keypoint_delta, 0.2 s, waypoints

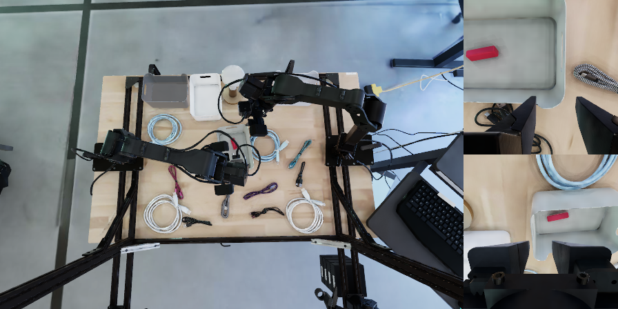R 62 772 271, -37 92 -13, 12 -9 -99, 29. L -18 771 87, 23 97 11, 12 9 -99, 30. Camera 924, 0 98 18, 100 0 0

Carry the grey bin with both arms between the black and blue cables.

done
